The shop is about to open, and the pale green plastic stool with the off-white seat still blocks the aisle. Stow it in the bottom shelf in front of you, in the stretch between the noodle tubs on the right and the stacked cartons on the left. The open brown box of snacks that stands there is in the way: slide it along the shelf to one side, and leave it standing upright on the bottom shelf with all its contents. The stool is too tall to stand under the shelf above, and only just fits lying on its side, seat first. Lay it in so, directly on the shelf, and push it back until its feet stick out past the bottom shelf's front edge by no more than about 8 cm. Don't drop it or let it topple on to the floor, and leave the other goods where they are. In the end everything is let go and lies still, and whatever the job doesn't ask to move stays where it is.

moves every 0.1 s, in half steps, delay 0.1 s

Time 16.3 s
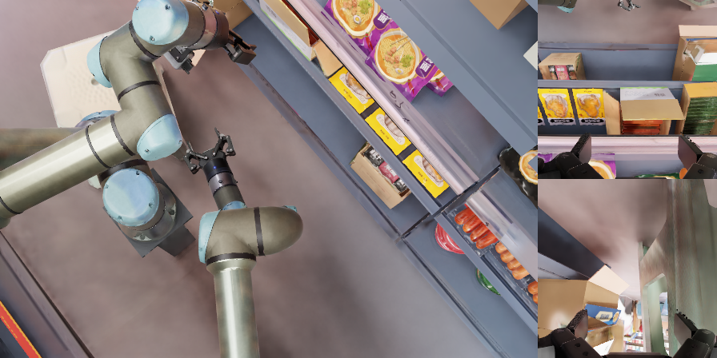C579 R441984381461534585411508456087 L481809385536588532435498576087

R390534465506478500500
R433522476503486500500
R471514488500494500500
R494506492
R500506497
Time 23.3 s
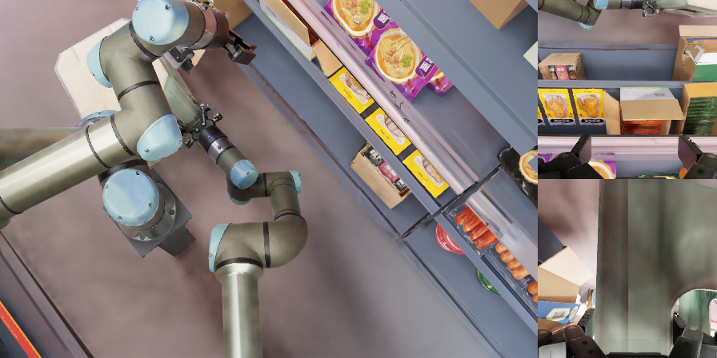C579 R431988403438531573427511433074 L481809385536588532435498576087

R508502504
R508502504
R507508499
R506506500
R506506500500498500490
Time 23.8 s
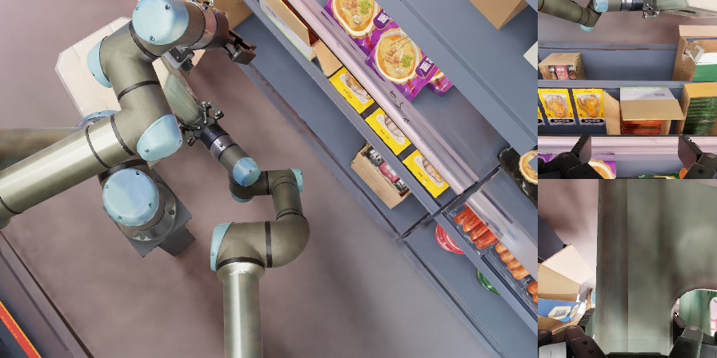C579 R432987404438530572427511432074 L481809385536588532435498576087

R507506502
R508506501
R506508500
R504508499
R503506497
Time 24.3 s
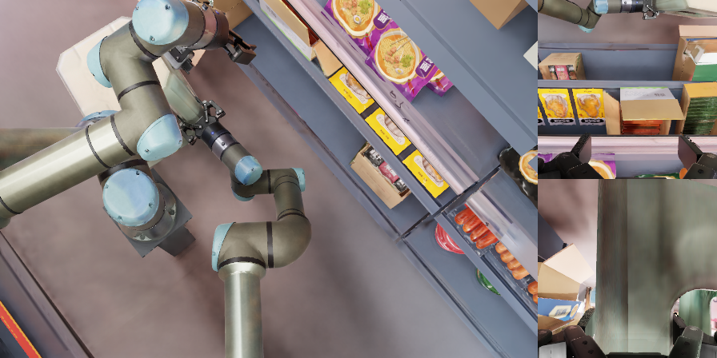C579 R433987405437530572428511432074 L481809385536588532435498576087

R503506497
R503506497
hold
hold
R502504499
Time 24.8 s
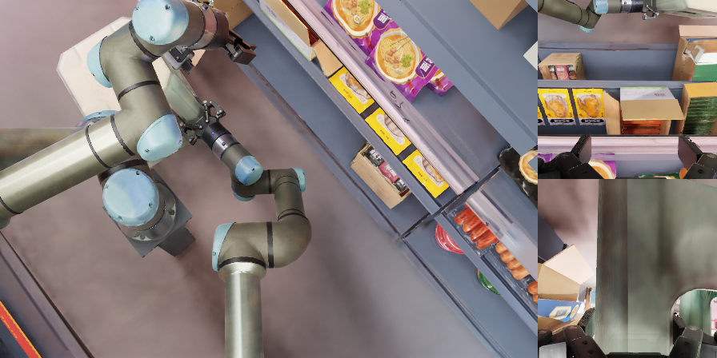C579 R433988405437530572428511432074 L481809385536588532435498576087

hold
hold
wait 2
R505500496497492500490
R510498497497486500490
R517496496497480500490
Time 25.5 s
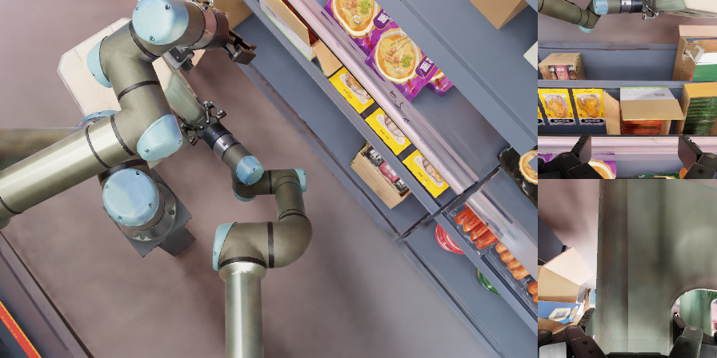C579 R434989404435531570429510430074 L481809385536588532435498576087

R523490502500480500490
R528492502500480500490
R531492506501480502490
R524492506501488502490
R525496502500488500490
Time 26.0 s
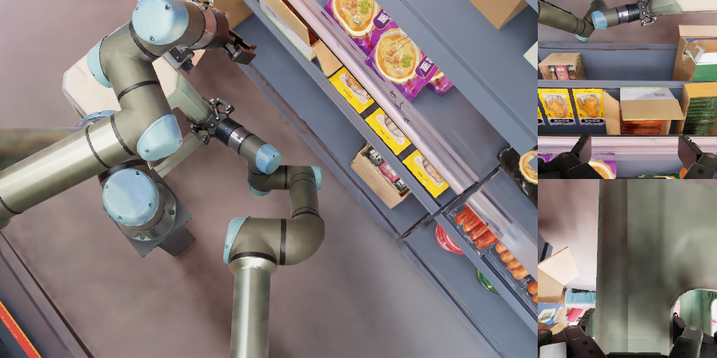C579 R439988404426531559441510420074 L481809385536588532435498576087

R526500499500488500490
R533494501502484499490
R531490503503486500490
R532496494500488500490
R533490499500490500490
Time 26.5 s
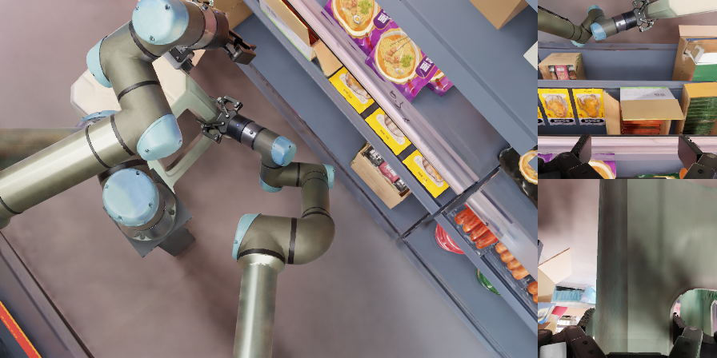C579 R446988403420532551449510414074 L481809385536588532435498576087

R530490498500490500490
R529490497500492500490
R528488493501492502490
R532486491500494500490
R532484491502494499490
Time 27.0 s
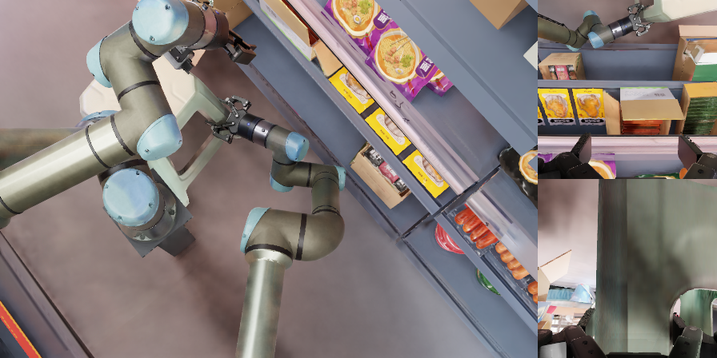C579 R452987402417531546455509411074 L481809385536588532435498576087

R528486493502494499490
R525486492
R526486491
R528484487500498500490
R528482487
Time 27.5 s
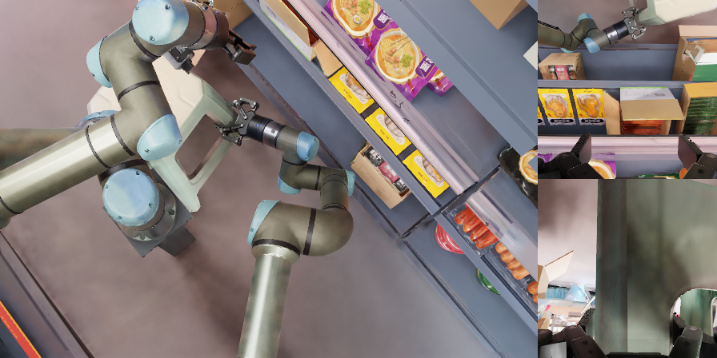C579 R458986399415532543458510410074 L481809385536588532435498576087

R528482487500496500490
R524486491
R524484491
R522484489
R527482485
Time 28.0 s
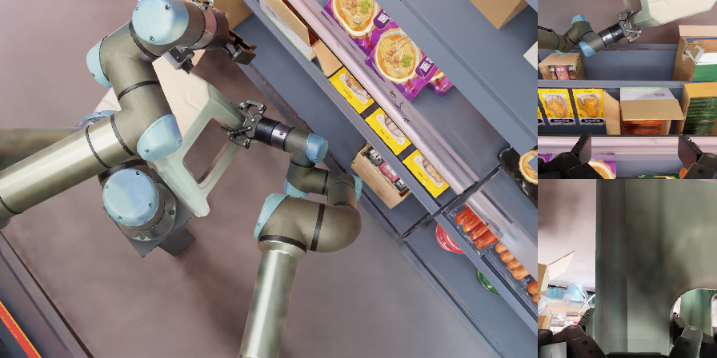C579 R464984396415532541460510409073 L481809385536588532435498576087

R527482485
R527482485
R521484488
R521484488501504502490
R523482486
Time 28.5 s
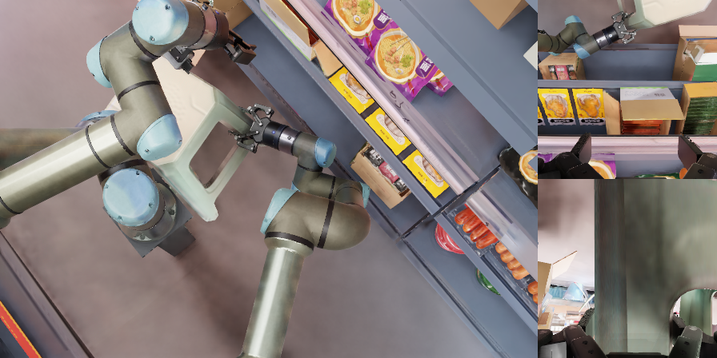C579 R469981392415532541459510409073 L481809385536588532435498576087

R527480485501508502490
R527478485500506500490
R527482485500508500490
R519486492
R519484492502508499490
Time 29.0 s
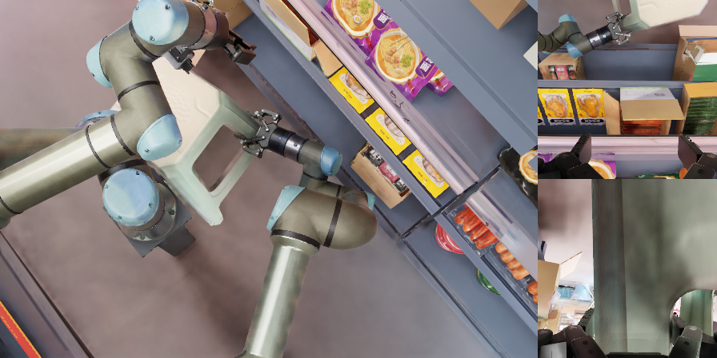C579 R474979388417532545455509411073 L481809385536588532435498576087

R521482490502512499490
R528478487500516500490
R522482492500512500490
R524478491500518500490
R525472489502524499490
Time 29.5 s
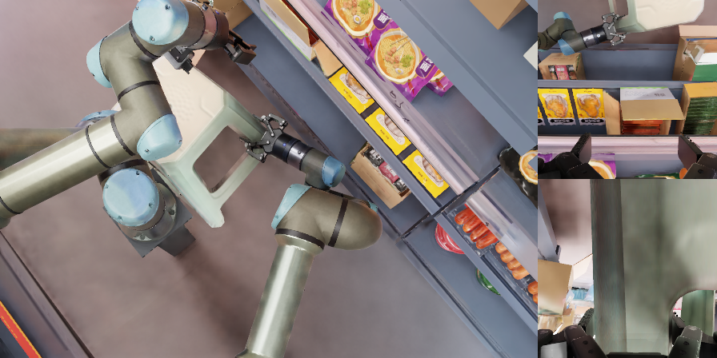C579 R479976386421532553447509416073 L481809385536588532435498576087

R531462481500530500490
R532454479500526500490
R532446470501518502490
R534442466501510502490
R535440460
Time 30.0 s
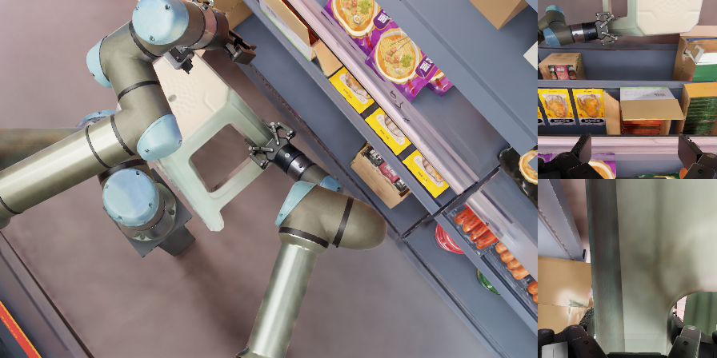C579 R485968380432532566433509426072 L481809385536588532435498576087

R533440462500502500490
R533442465
R532446470
R532450473
R531454474
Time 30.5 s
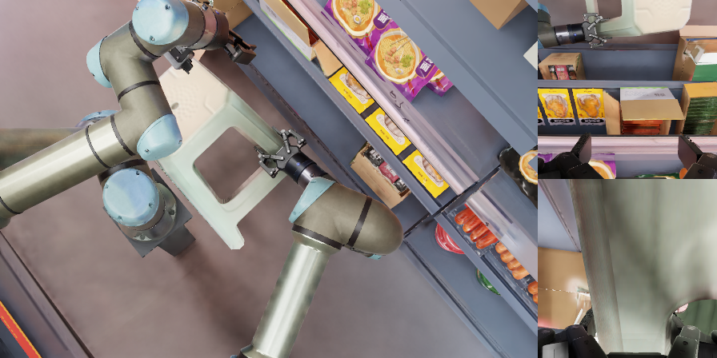C579 R492956372433532567432509427071 L481809385536588532435498576087

R529456478
R526458481
R517472489
R507484496
R501494502
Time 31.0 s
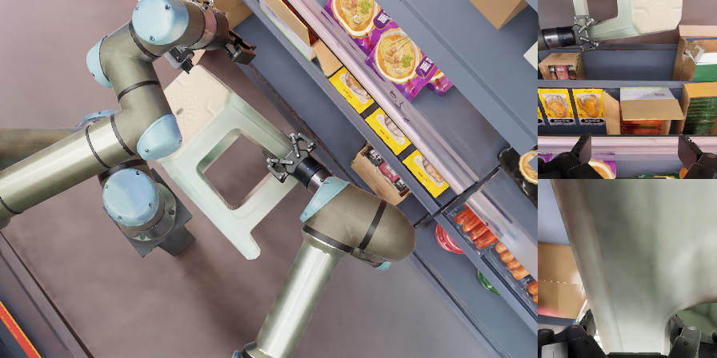C579 R498949368433532567432509427072 L481809385536588532435498576087

R500496500
R500494500
R500494500
R501496502
R500498500
hold
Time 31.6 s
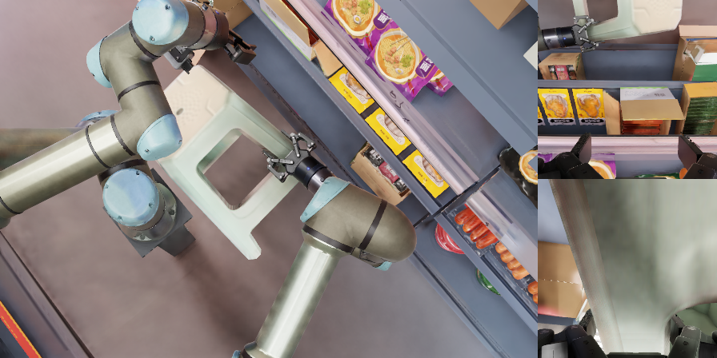C579 R498948368433532567432509427072 L481809385536588532435498576087

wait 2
R509504495497508505490
R517508489496516511490
R526516484494522515490
R518516485496516511490
R520514486498514510490
R520514483499514511490
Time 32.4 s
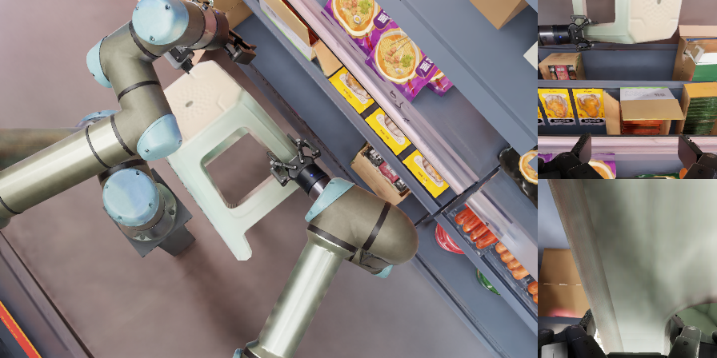C579 R502949365438528573424502435072 L481809385536588532435498576087

R525518479499518517490
R523518481497518515490
R520516480497516515490
R520516480497514515490
R520518478499512517490
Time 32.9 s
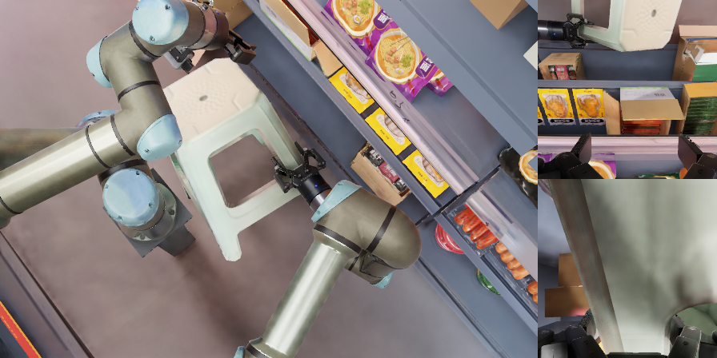C579 R506952361445522580417493445072 L481809385536588532435498576087

R522518476499512517490
R516514482499508511490
R516514484500508513490
R514516483499508514490
R520520478500512518490
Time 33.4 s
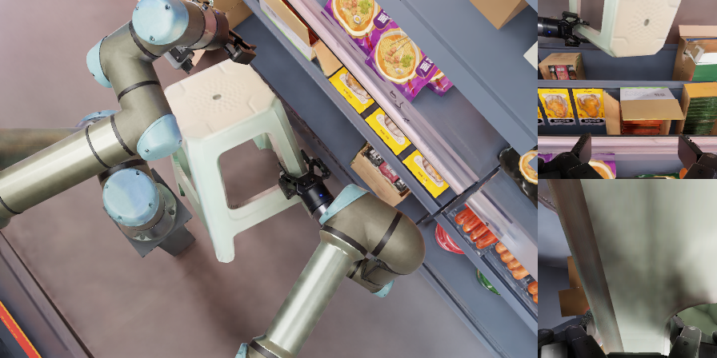C579 R510954357449517584414483451072 L481809385536588532435498576087

R519520476499512517490
R514516483500508513490
R511518483499506514490
R513520481499506517490
R518524477498510523490
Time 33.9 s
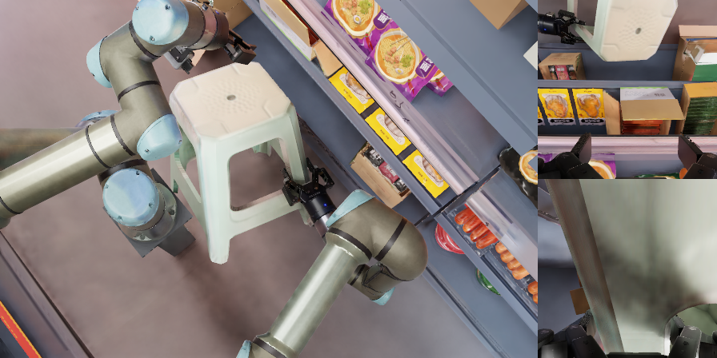C579 R514958353453511587414473457072 L481809385536588532435498576087

R518524477498510523490
R508516485499506514490
R507520486497504513490
R504522486497504515490
R507530481496506524490
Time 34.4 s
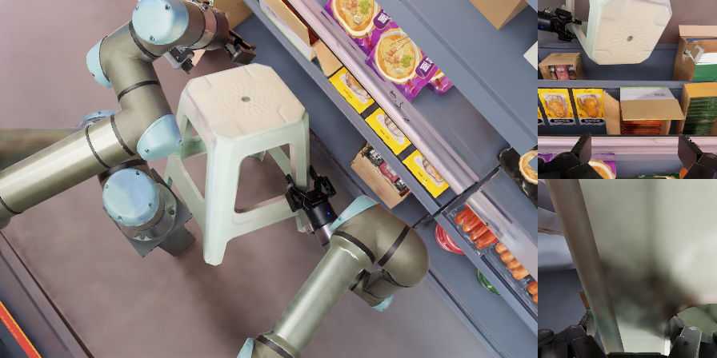C579 R516961349456506590416461461072 L481809385536588532435498576087

R507526484497506521490
R504528486497504521490
R498530488494504521490
R495534488494504524490
R495530488494504521490
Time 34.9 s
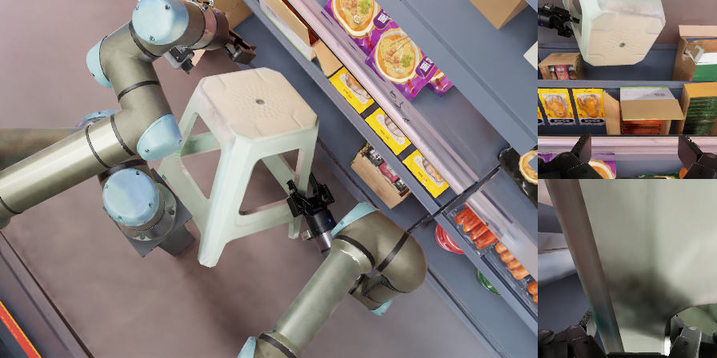C579 R517967346458501591423446465072 L481809385536588532435498576087

R491530492495502519490
R488530495494500521490
R486534496492500522490
R485532494492500522490
R483532496494500521490
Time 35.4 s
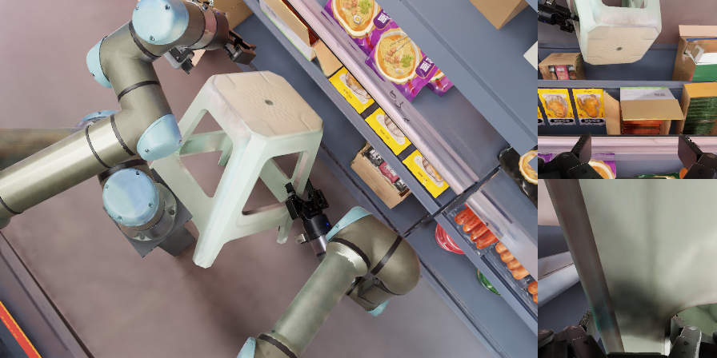C579 R515974345459499591433433468072 L481809385536588532435498576087

R479530497494500521490
R479530497493500519490
R477528498493498519490
R486522499494498515490
R482522500494498515490
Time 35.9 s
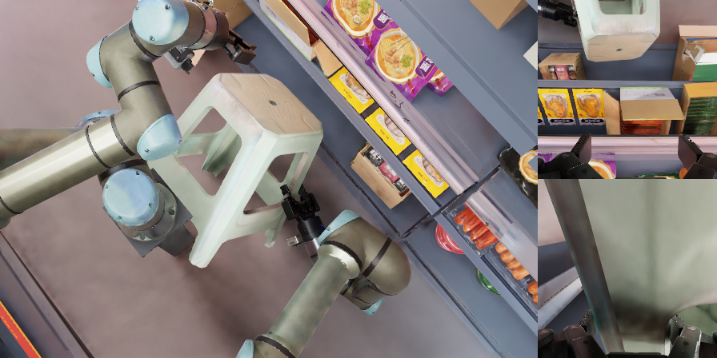C579 R511979345458497591444422471072 L481809385536588532435498576087

R480524498494500515490
R473528499494500518490
R476526499493500519490
R479520500494498515490
R480520501493498516490
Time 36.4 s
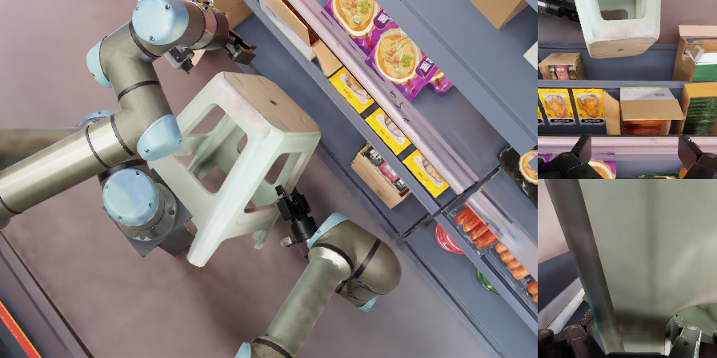C579 R506984345458495590454415474072 L481809385536588532435498576087

R478522502494500518490
R473526502492500522490
R474526503494500521490
R483518501496500514490
R488516507494502515490
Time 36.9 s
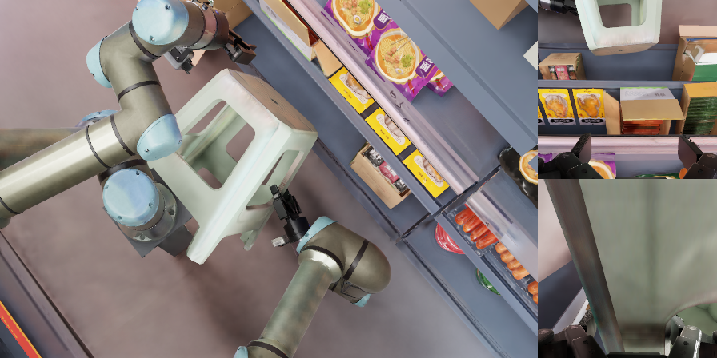C579 R501988345457493590467408477072 L481809385536588532435498576087

R489516515493504519490
R485522523491504526490
R490518516494504518490
R501512517496504514490
R507508520496506511490
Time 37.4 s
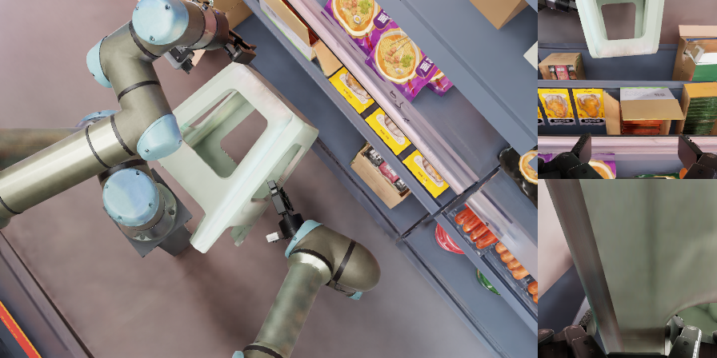C579 R499991349460492591480404482072 L481809385536588532435498576087

R512508529494508515490
R512510529494508515490
R512508529496508517490
R508506519496504511490
R510504518496504508490
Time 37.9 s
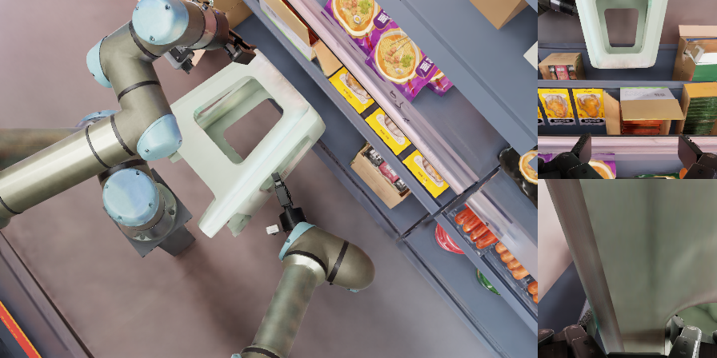C579 R501993355466490593490401486072 L481809385536588532435498576087

R517504520497506505490
R523500530498508507490
R520500527498508507490
R519502526496506508490
R519504526496508508490
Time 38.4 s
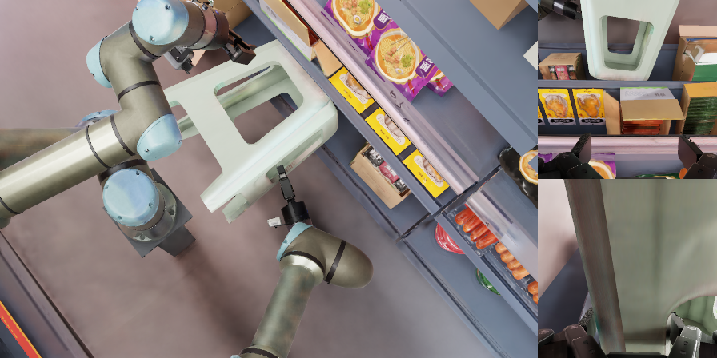C579 R505993361470491595495401489072 L481809385536588532435498576087

R520504527496508508490
R514502520500506506490
R515502518498504504490
R517502520498504504490
R522502523497506505490
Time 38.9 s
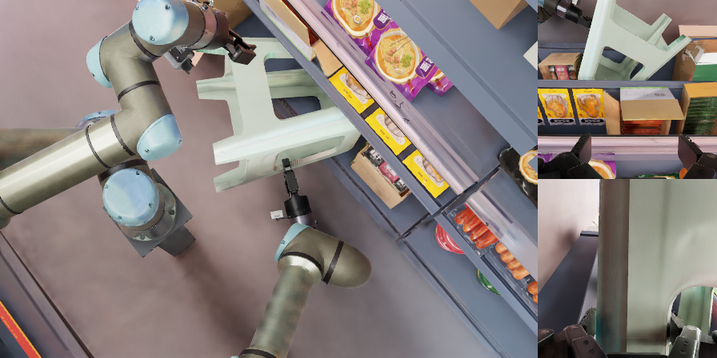C579 R508993366474491596499400491072 L481809385536588532435498576087

R525500526498508504490
R522502526498508504490
R523502528497506505490
R521502525497506505490
R518504519497506505490
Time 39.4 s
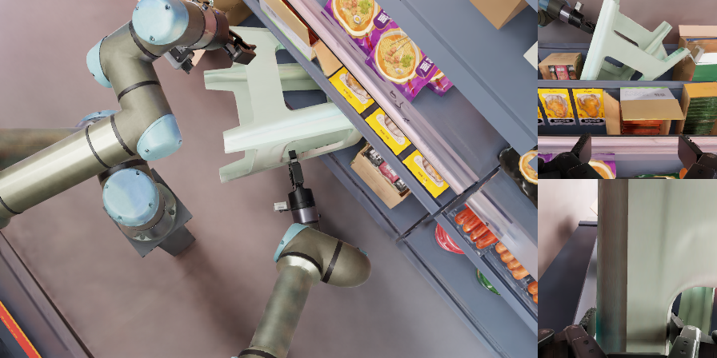C579 R513993372479492597503400492071 L481809385536588532435498576087

R520502520498504504490
R518506516
R516510513498502501490
R515512511
R513512510497504503490
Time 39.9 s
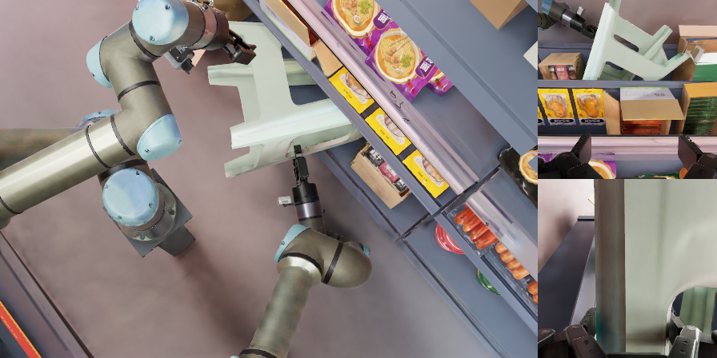C579 R517993376481492598505400493071 L481809385536588532435498576087

R512510508
R511510507
R511510507497502503490
R509510505
R508510504
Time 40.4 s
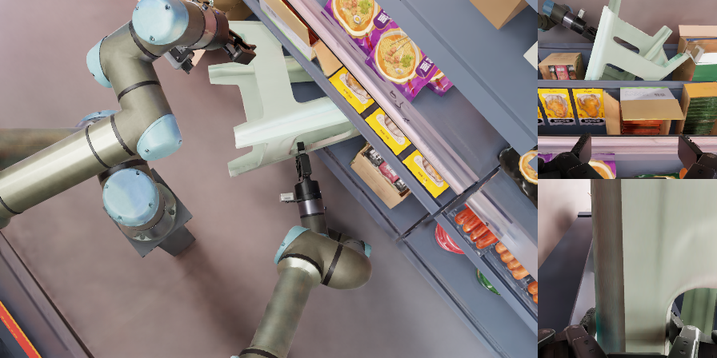C579 R519994378482493598506400494071 L481809385536588532435498576087

R508510504
R505510503
R507510502
R505508503497502503490
R506508500
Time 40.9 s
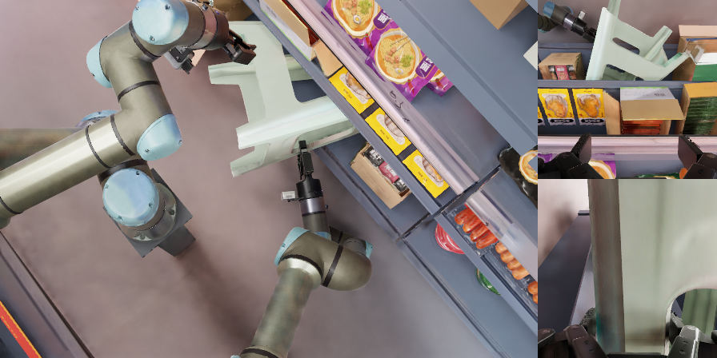C579 R521994379483493598506400494071 L481809385536588532435498576087

R505508503
R504506505
R505506503
R504508499
R506508500
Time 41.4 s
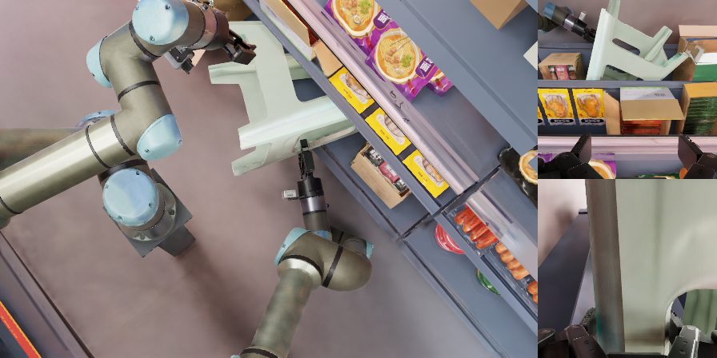C579 R521995380483494598507400495071 L481809385536588532435498576087

R504508502
R504508502
R506508500497502503490
R506508500
R506508500
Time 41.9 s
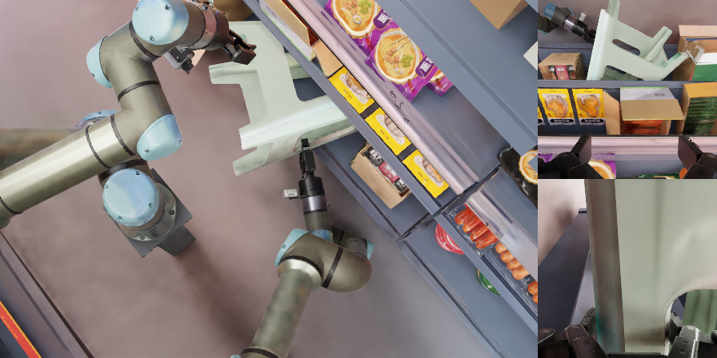C579 R522995381483494598507400495071 L481809385536588532435498576087

R503504503
R502504499
R500504497
R500504497
R502504499
R502504499
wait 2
R499502498500500500517
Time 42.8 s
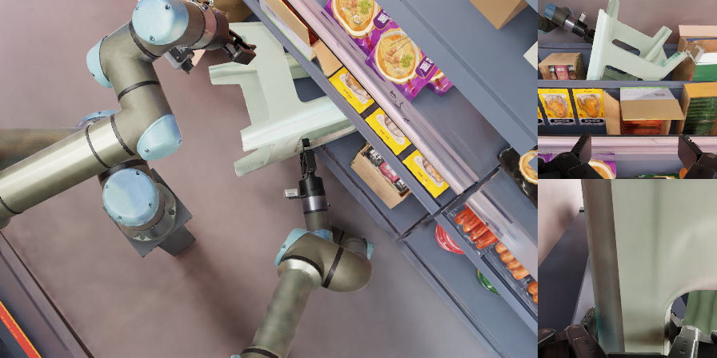C579 R523996381484495599508400496070 L481809385536588532435498576087

R500502500500500500517
R500502500500500500517
R500500500500500500512
hold
hold
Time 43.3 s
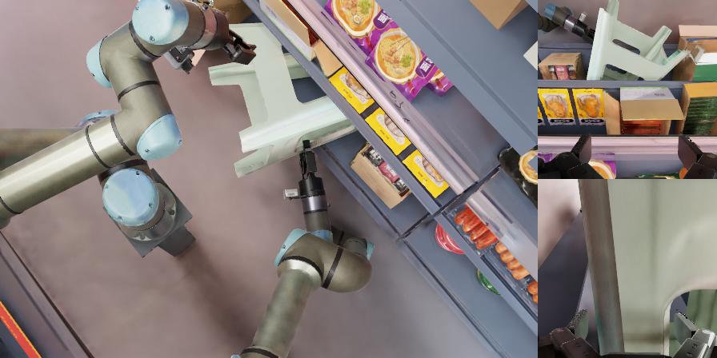C579 R523996381484495599508400496087 L481809385536588532435498576087

hold
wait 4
R501500489
R504500476
R506502466
R507502468
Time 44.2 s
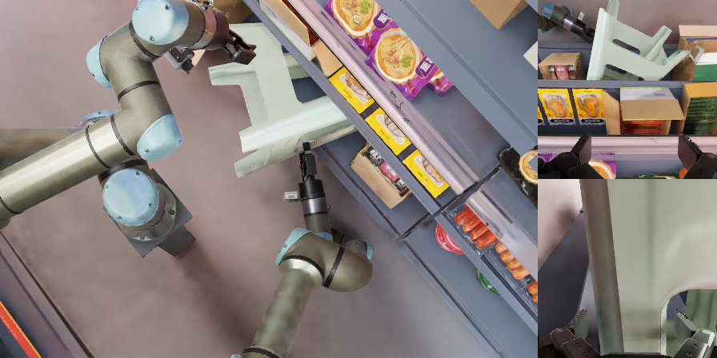C579 R523996379484495599508400496087 L481809385536588532435498576087

R507504468
R505502478
R504500476
R504498473
R506498466
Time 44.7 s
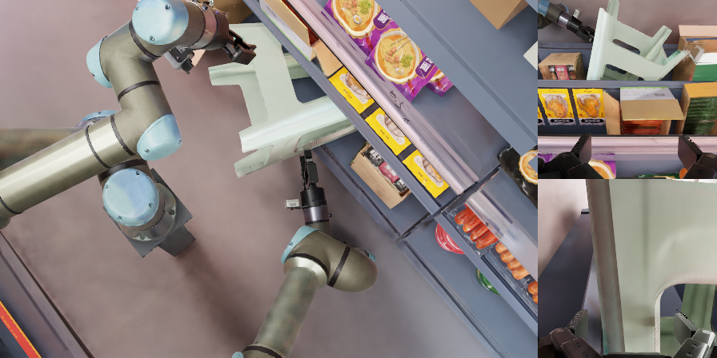C579 R524996372484495599508400496087 L481809385536588532435498576087

R507498468
R507498468
R506500476
R486488477486502493500
R469474476474504485500
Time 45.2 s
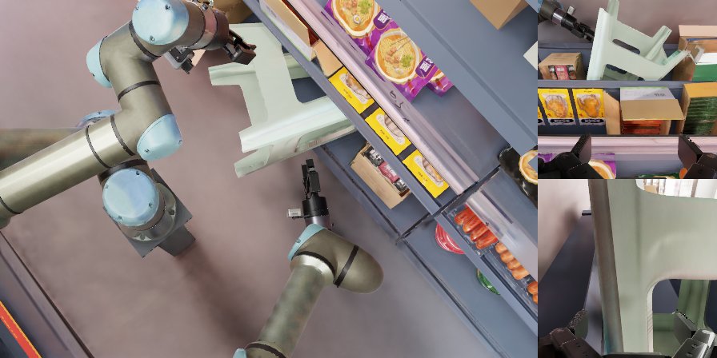C579 R525996366484495599508400496087 L481809385536588532435498576087

R456462469465506480500
R457462471465506480500
R456466469463504481500
R459466469462504480500
R460466468462504480500
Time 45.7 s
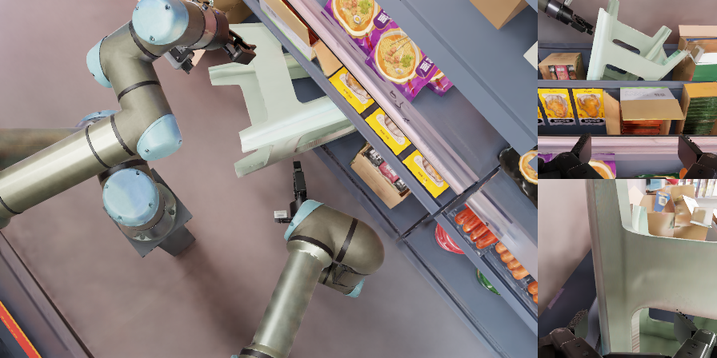C579 R516988359489523597494403522087 L481809385536588532435498576087

R460466468462504480500
R462466467463502481500
R462466467463502481500
R462466464463502481500
R462464464463502481500
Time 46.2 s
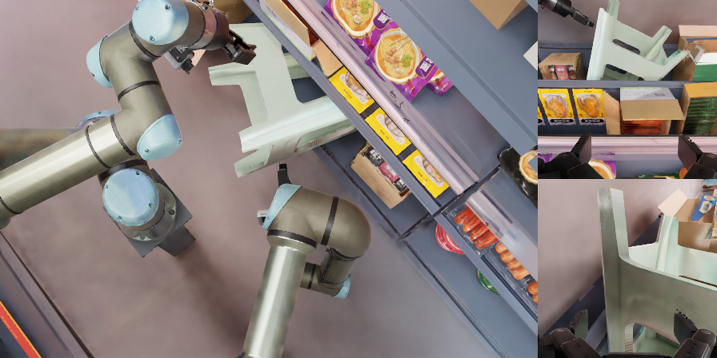C579 R508981352497551586481415549087 L481809385536588532435498576087

R465464461462502482500
R465464461462502482500
R464466460462502482500
R464466460463500481500
R464464460463500481500
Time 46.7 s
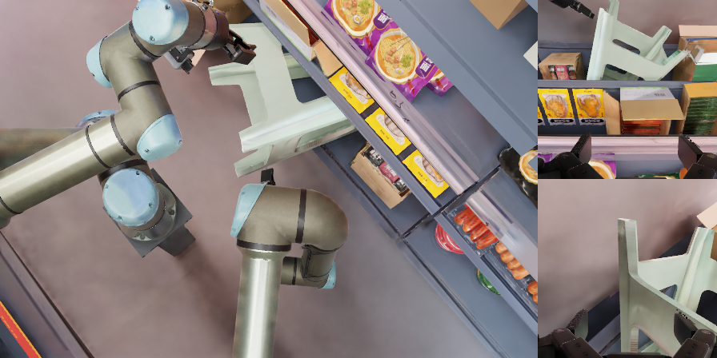C579 R500973344507573567471437572087 L481809385536588532435498576087

R465462459463502481500
R477476475475502489500
R490490488488500495500
R500504497
R500502497
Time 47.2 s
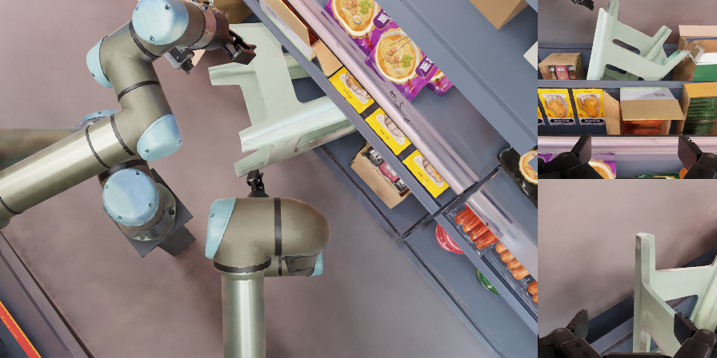C579 R494967338515584552466455583087 L481809385536588532435498576087

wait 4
R498506501
R495516509496502498500
R487530519490502498500
R479544528486502496500
R473554536482502494500
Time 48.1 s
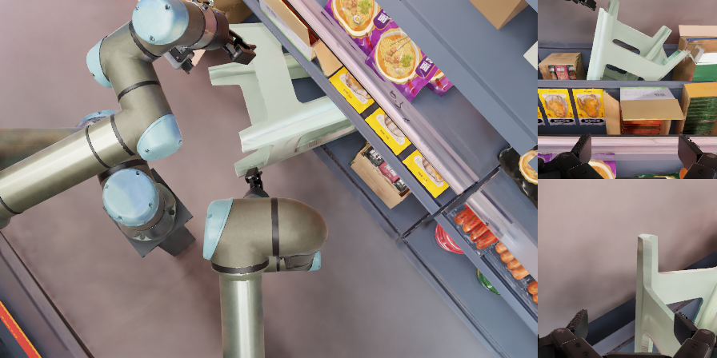C579 R493970340516586549466458584087 L481809385536588532435498576087

R467560541479502494500
R461558543477502491500
R458556543475502489500
R454548541476500486500
R454542539476500486500
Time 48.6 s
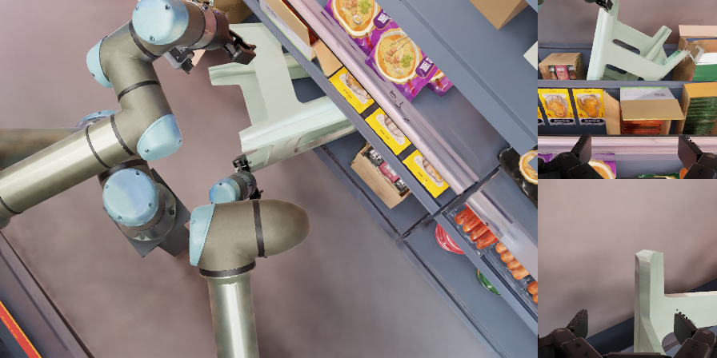C579 R485982350523591534465475591087 L481809385536588532435498576087

R453532534477500488500
R455522530478500487500
R458514525483500489500
R463510518485500489500
R473508512489500491500
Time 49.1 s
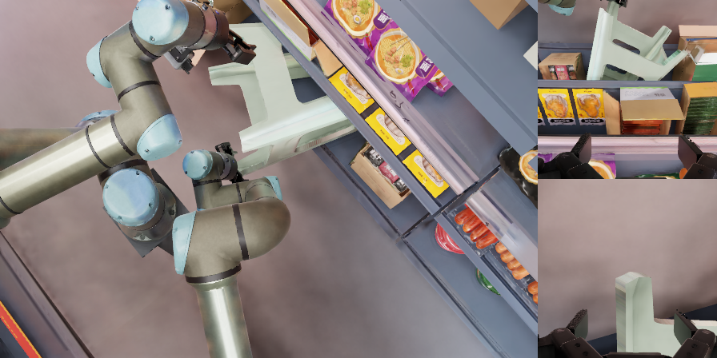C579 R475987357532593519464494593087 L481809385536588532435498576087

R481504505492500494500
R493504501
R497504500
hold
hold
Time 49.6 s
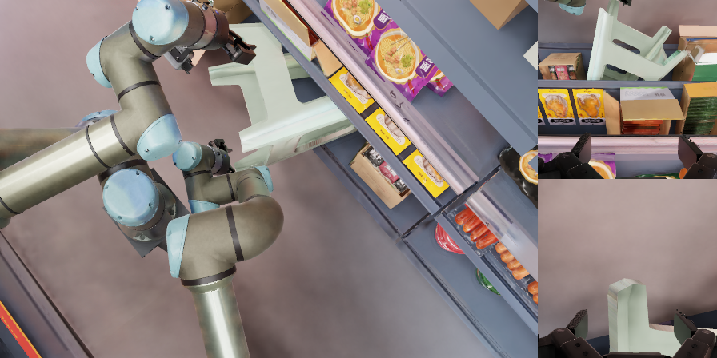C579 R472988359535592514464499593087 L481809385536588532435498576087

R500504497
R500504497
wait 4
R503508500
R504514502
R507520502
R507520505
R508520504
R507520505
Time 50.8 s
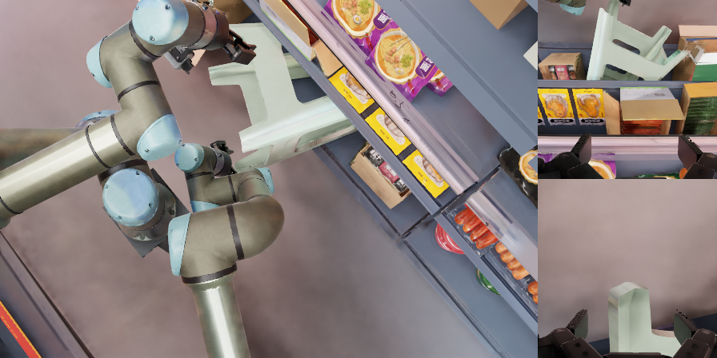C579 R473992359535592514464499593087 L481809385536588532435498576087

R508516504
R507518505
R508518504
R507520505
R508520504
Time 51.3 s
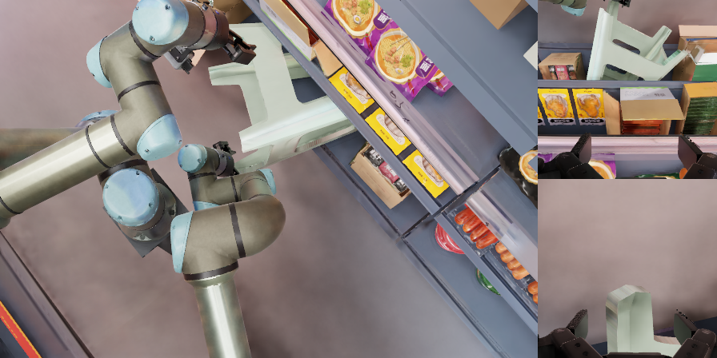C579 R475996359535592514464499593087 L481809385536588532435498576087

R508520506
R509520505
R507516505
R505516503
R507516505
